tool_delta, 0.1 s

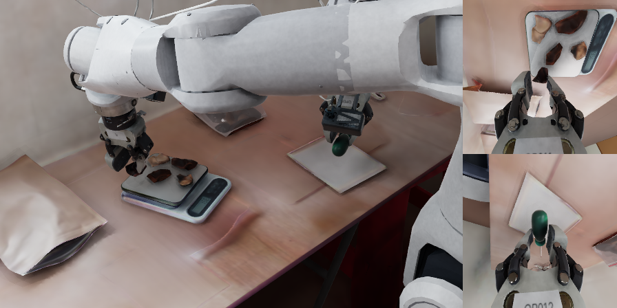R 213 667 1032, -2 100 -6, -93 0 36, 27. L -175 660 937, 9 98 20, 91 0 -42, 28. Camera 732, 0 56 83, 100 0 0

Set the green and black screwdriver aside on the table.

R488491499500500495490 L518517504500500501496
